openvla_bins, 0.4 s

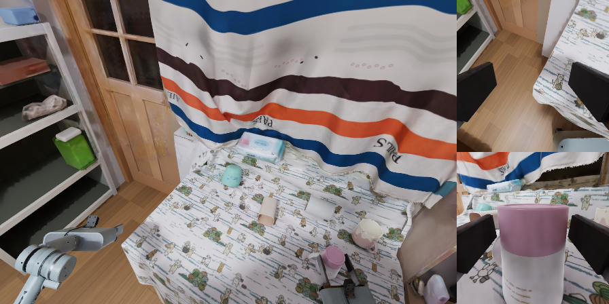R 369 379 766, -5 -70 71, 100 -1 6, 88. L -425 269 760, -3 15 99, 100 2 3, 88. Base. Camera 851, 3 -77 -64

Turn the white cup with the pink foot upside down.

127 142 93 128 127 129 254 128 128 128 128 128 128 255 128 128 128
